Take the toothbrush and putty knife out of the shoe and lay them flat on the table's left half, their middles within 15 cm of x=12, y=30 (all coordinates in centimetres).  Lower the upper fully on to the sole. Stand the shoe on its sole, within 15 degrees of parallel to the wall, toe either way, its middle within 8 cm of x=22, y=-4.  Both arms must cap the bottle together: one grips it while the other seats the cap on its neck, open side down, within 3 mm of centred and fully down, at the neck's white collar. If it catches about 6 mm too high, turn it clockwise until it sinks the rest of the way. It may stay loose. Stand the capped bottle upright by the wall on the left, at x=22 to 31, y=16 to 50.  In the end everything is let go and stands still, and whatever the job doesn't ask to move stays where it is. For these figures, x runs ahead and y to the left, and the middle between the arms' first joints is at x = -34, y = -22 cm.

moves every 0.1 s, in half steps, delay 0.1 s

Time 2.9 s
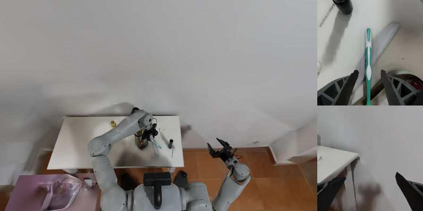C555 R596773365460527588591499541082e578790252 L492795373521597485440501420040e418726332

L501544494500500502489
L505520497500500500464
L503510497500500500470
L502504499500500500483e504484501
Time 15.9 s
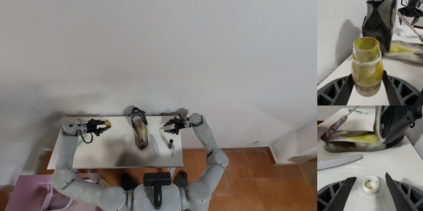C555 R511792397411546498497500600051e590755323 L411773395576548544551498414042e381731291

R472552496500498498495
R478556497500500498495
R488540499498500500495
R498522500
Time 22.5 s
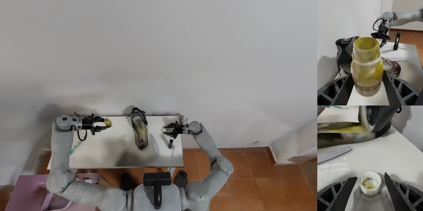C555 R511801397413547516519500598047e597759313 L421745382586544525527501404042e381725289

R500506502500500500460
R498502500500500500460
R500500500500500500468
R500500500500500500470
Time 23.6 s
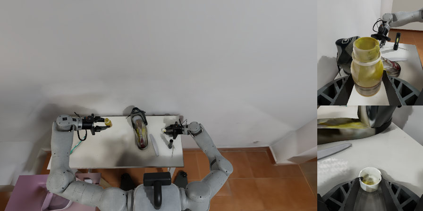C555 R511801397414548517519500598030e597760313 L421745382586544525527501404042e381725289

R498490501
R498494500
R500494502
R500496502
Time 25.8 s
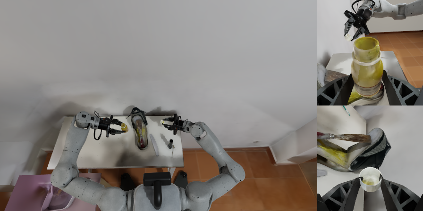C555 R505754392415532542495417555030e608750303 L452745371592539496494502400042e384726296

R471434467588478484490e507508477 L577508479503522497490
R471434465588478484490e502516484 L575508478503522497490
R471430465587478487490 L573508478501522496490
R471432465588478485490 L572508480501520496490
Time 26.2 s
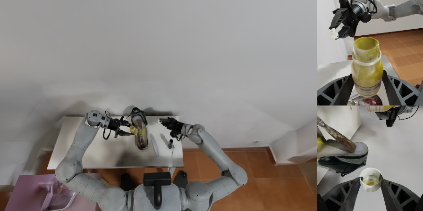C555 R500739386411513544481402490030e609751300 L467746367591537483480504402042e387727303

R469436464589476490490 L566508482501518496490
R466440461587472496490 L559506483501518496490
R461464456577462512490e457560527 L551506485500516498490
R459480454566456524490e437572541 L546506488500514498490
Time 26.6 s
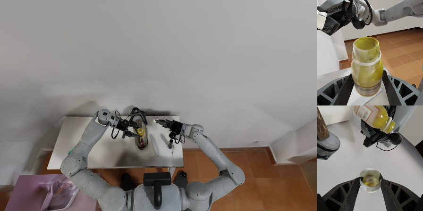C555 R492726377403491524489431429030e605756303 L479747364589535472468506405042e390728308

R473502475535470518490 L524504493500506498490
R472502471536466521490 L520504494500504498490
R460498452557450530490 L522504493500506498490
R454502452557448530490 L527504492500508498490
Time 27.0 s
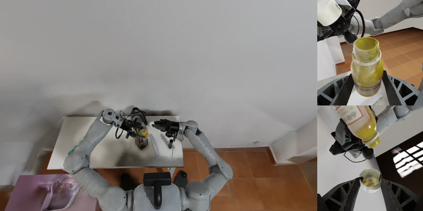C555 R486725368405470487524461411030e592764313 L484747362589534468464507407042e393728312

R458502461551454526490 L522504495500506500490
R471500475535468518490 L511502498
R480502487521480509490
R493502496512492503490
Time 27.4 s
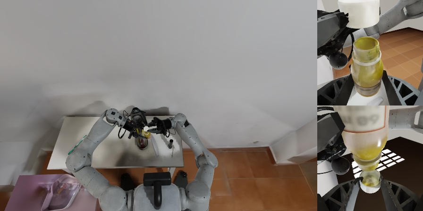C555 R480725361417465456550491414030e577765325 L487747361588534466462507408042e394728313

R494502499
R498504500
R498504500
R498504500
R499504498
hold
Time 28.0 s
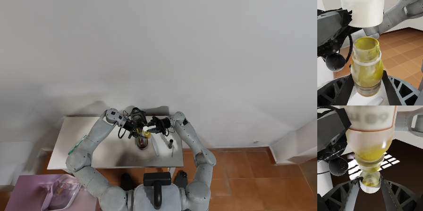C555 R479725361418466455550492414030e575764327 L487747362588534466462507408042e394728313

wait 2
R500506500 L500498500
R498508500 L500496500
R500514500 L500496500
R500518500 L498494500
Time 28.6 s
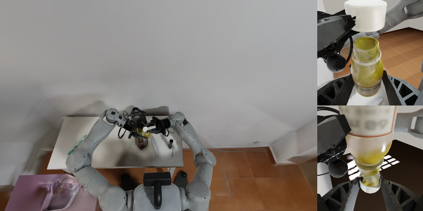C555 R479726361418466454551493414030e575764326 L487747362588534466462506408042e394728313

R501520502 L499496498
R503520503
R504520501
R502520500e511494498 Le502484500
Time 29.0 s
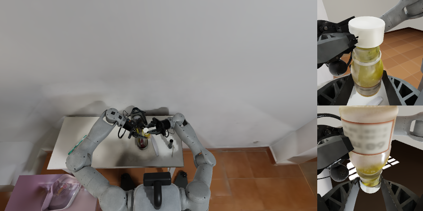C555 R479730361418466454551493414030e576765325 L486747362588534466462506408042e394728313

R501516504500508500490e522494493 L501496502499494498490e492484490
R501510504500514500490 L499498506498486500490
R501506502502526500490 L499500504496476499490
R501506504504536501490 L501498504494466499490
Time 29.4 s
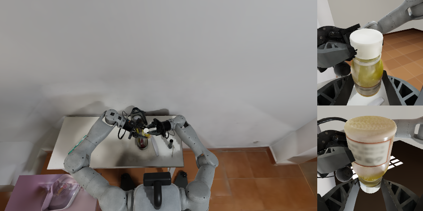C555 R480732363413466464540494409030e581766321 L487747363591534475471505404042e391727309

R501508502508544500490 L500498502492458498490
R500510502508550500490 L497498503492454498490
R500510502506550499490 L498498501492452498490
R501510502506550499490 L498496500492452498490
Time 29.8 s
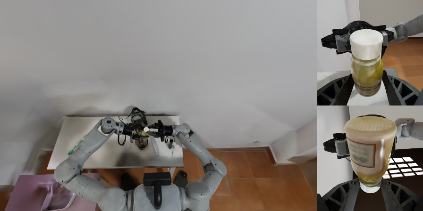C555 R480732365406467495505500400030e592768310 L487748365594533505505500400042e383727295

R501508502506550499490 L498494500492454498490
R501508502506550499490 L500494502493454496490
R501506502506548499490 L500494502493454496490
R501504502506548499490 L500498502492454498490
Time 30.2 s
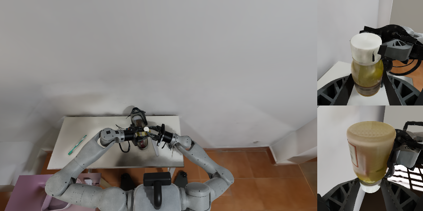C555 R480733367410466528468506405030e599770299 L486747367587534535539494408042e379727283

R502502500504538499490 L500498500494464499490
R500502498502528500490 L500498498496474499490
R500498500502514500514 L500498498498486500490
R498496500500504500513
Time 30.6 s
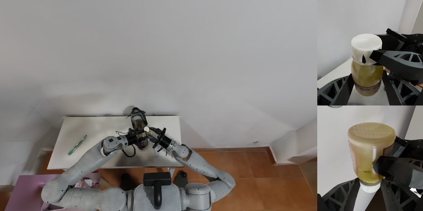C555 R480733367418465545449509414031e600771295 L486747368578535551557492418042e378727278

R500498502500500500511
hold
hold
hold
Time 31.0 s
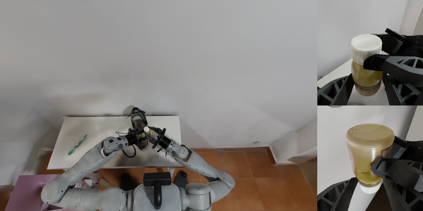C555 R480733367418465545449509414041e599772294 L486747367578535551557492418042e378727278

hold
hold
hold
R516492491 L481502512
R531486481 L464502522
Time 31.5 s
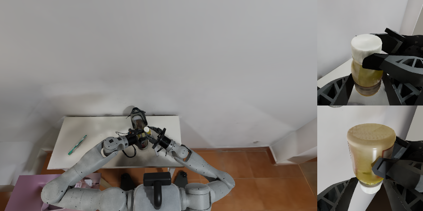C555 R481732367418465545449508414041e602769293 L486747367579535550556492418042e378726277

R539516480493492478496 L424488546499490504490
R540548487487484458500 L396474558498482510490
R536576506483480439489 L375448568500470516490
R526596518480474428491 L374434565500464518490
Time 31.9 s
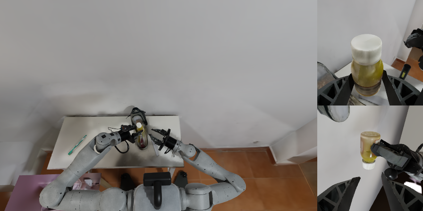C555 R488742364408493537462512408035e609759292 L467744377570542558566494425042e378726274

R526596529480474426487 L372438567501462515490
R524596530480474426491 L367454570502460511490
R520596527480472428488 L363480569501458506490
R522594530480474428492 L365494569501458502490
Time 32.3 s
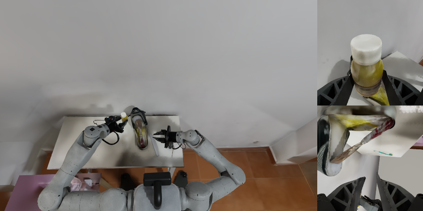C555 R493764368414548514489510401019e605751306 L440735391547547575584500446042e378725272

R520598527478474425489 L365512567500460500490
R518598527478472425492 L368524566499462498490
R490602518483480443494 L374552563498464500490
R463604510489488458500 L384574559498466500490
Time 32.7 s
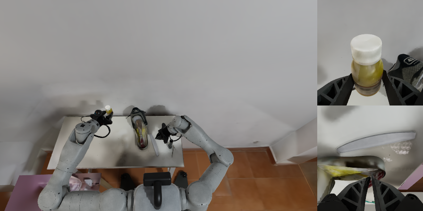C555 R494784372446584492509496401005e590743326 L413738405525545586596500472042e378726273

R440588492493492478500 L403606547496474499490
R429560488497498493500e444504530 L417624540496478501490
R434532485498506500500e463504518 L434644530496484501490
R442514483499510498500 L445650526496488501490e504534528
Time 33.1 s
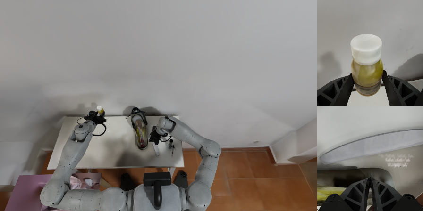C555 R481798370454588488510492401003e577743335 L396759414511544589599500488042e378728277

R440502484500512498500 L453654518494490501490e505542530
R437502481500512500500 L457658517494490499490
R436502483500514502500 L472656504492494500490
R435502487500514502500e467456519 L489622502
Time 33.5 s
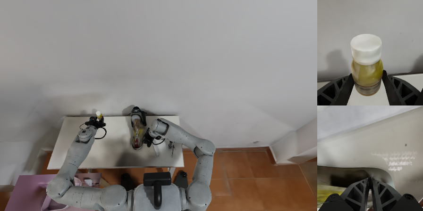C555 R468797368453588493499491400003e569743337 L387786418505546589600500495042e379734282

R441504497500514498500 L498584500
R444504503503514497500 L501558496
R442504509501514496500e447466516 L500524498
R443504514501514496500 L500512498
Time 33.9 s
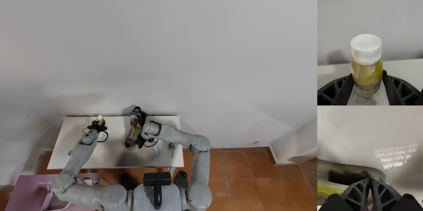C555 R456797367453588497489491401003e561737341 L387797418505547588600500494042e380737285

R444504522502516499500
R445504524502516499500
R454504522500512498500
R462504520500510500500
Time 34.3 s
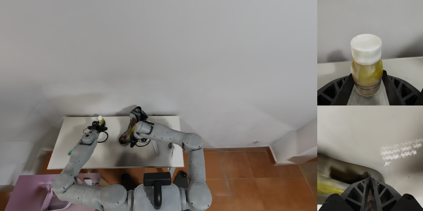C555 R444797371453588502479491403003e551734342 L387797418505547588600500494042e380738285

R482504514502506500500
R496504507e494486501
Re498484501
R503502503
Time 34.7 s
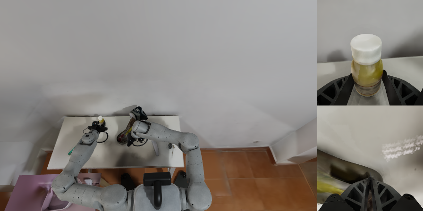C555 R442798372453588504477491403003e547733342 L387798418505547588600500494042e380738285

hold
hold
R512482503 L500500500500498500516
R522464501 L500500500500498500516
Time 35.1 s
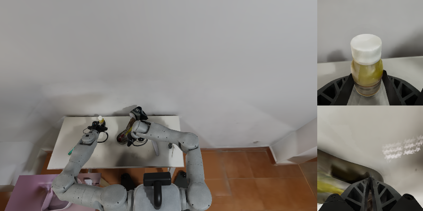C555 R443797373453588504477492403003e549731342 L387797418504547588600501495042e380737285

R540442515482512514500 L501492488500500500521
R555436527465524529500e578470493 L501486478500500498509
R571438549455534537500e589478488 L500474457498502500505
R576444555455534537500 L501466441498504500500
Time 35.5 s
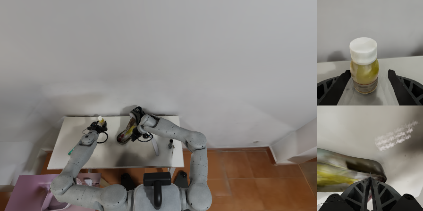C555 R452784377439579493467467411003e560730341 L388795413506547588600500494063e379735280

R573448556450536540500 L519458428500512502500
R570446553449536542500 L535456422500520502500
R567448557449536542505e550508481 L555460421498530501500
R564448560449536544505e539504484 L563462422495534503500
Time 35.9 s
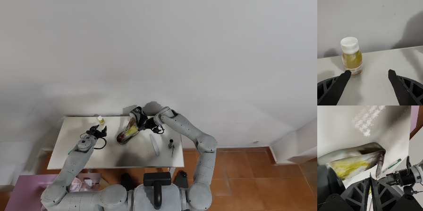C555 R466772387416552487465428440004e573733338 L396787398519548585598500478063e378728268

R559460573450536540507 L573466427497534503500
R551464582447536541506 L578466430498534501500
R537468589447536541513 L582474437498534501495
R529472595449536542510 L585476446498532501495
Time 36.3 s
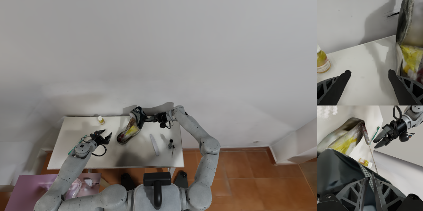C555 R476763404402521497480404480014e575736336 L413782384539551577589500454062e378723259

R521476593452532538515 L585482452498528501493
R518482590455530537511e458500515 L579484459500526502500e503482495
R513492567468522523509 L558490472500518502500e502486500
R509502541481512512500 L536502478496512501500
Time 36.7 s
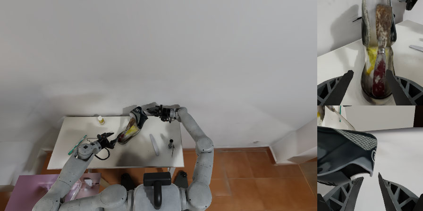C555 R480759421401497515505401513030e570739338 L428778376552552568579501439056e378721257

R504498519491504504500 L517504488498506501500
R501500504 L505500497
R501496502
R500498500
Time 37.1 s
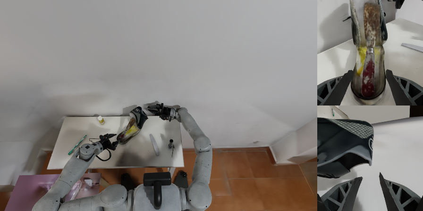C555 R480759423402496518507402517032e568738339 L430779375554553566577500437056e378720257

Re500508498
Re500508498
Re500508498
Re500510498
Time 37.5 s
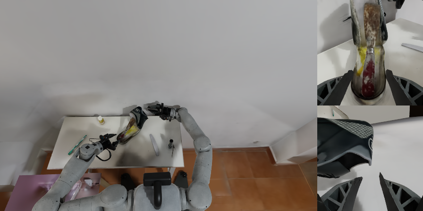C555 R480759423402496518507402517032e568738339 L430778375553553566577501437056e379720257

Re500510498
Re502510499
R481500502500500500500 L508506508
R461498501 L515514516
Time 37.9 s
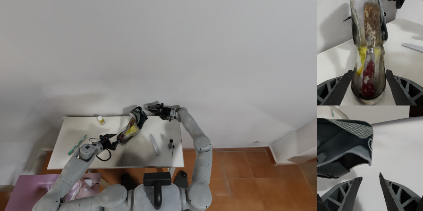C555 R479758423402496518508402517032e566738339 L430779375553553566578501437056e378721258

R446500502500500500494 L523520524499500498495
R446500504500500500494 L522524528498500500495
R452500505500500500493 L526526529500500500492
R462500505 L526524529500500500494
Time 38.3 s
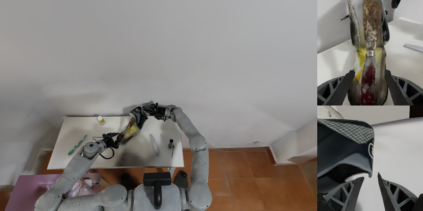C555 R468758423402496517507402517026e561738341 L435783380553553566578501437049e378724264

R480500506500502500486 L521522523499500498493
R495502503500502500487 L516518520498500500495
R503502503500502500481 L509512512500500500460
R503502503500502500487 L505504505500502500460
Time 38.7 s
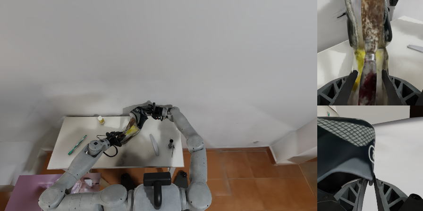C555 R465758423402495518508402517008e558739341 L439786384553553566578500437030e377728268

R501502502500500498492 L500502502500500500471
R501502502500500498492 L498502501500500500478
R501502502500500500492 L498500501500500500478
L498502501500500500478
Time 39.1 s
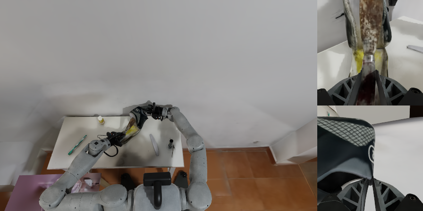C555 R465758423402495518508402517008e558739341 L439786384554553566577500436023e377728269

hold
hold
hold
L498488500
L498476500
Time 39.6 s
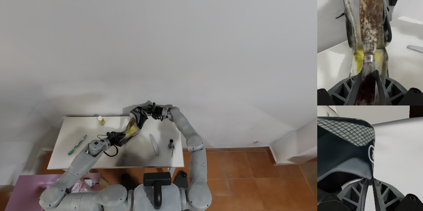C555 R465758424402495518508402517008e557739341 L439786384554553566577500437023e377728268

L489456487
L479442475
L457442465498494501490
L439450461493490503490
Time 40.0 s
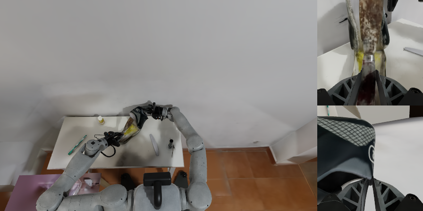C555 R466758424402495518508402517008e557739341 L434778379553555565578499438023e378723262

L418468463488484506490
L405486468484480509490
R492496490506500493492 L398500472479476510490
R486490482511500488492 L390506479477472509490
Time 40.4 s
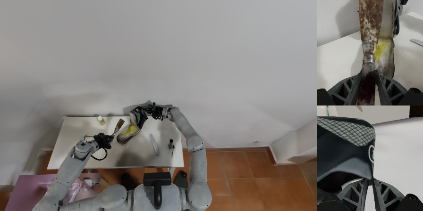C555 R465758423402496518507401515008e559737341 L415777372541566564586496449023e380717253

R466482459526500477492 L392514479477470509490e507474489
R450476443536500467492 L394522479475470511490e505476497
R436478421540496460492 L401544475471470512490
R431486416543494459492 L412552480471468512490
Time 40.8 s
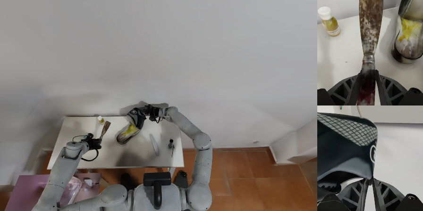C555 R457754415403513522485401492008e566727340 L393782367521580557596496471023e380715253

R432500414543494459492e514448491 L434566485471468510490
R432512414543496459492e501456494 L449572490473470508490
R435524417543498459493 L469566493478478505490
R437536420543496457492 L482556496485484505490
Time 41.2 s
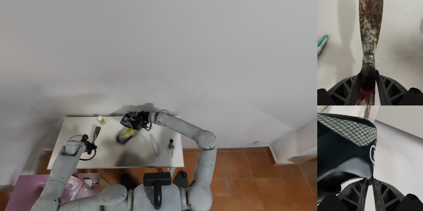C555 R443754401410532529458418462008e566715339 L380796364504590542600499493023e379718258

R440550422541496456493 L494540499491492502490
R445558428541498456493 L504528501
R453566438541500458493e434474503 L504512501e500492508
R461570446538500460493e426482501 L502504500e501488504
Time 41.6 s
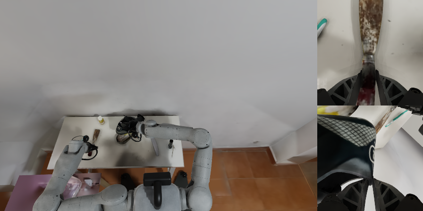C555 R431763387421546541439449440008e556707339 L379802364501592539600500496023e378720261

R476554464527500471493 L500502498
R487540476517500481493
R497520493509502490493 L503496503
R502510499 L503496503
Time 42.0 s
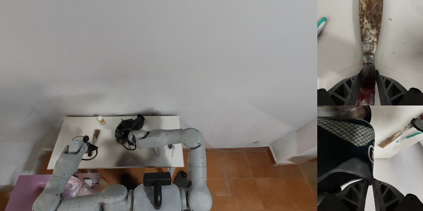C555 R427771381428551548433467434007e547705339 L378803363501592539600500497023e378719262

R506504501 L504498501
R505502503
R505502503
R504502501
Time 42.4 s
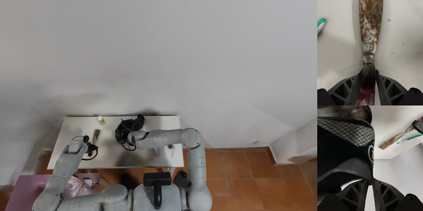C555 R427771381429551548432468434007e546704339 L379802363501592539600500496023e378719262

R504502501
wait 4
R493504513500508500493 L500500500500500500523
R486506525500518498493 L500500500500500500523
R475504554502538499493 L500480500500500500519
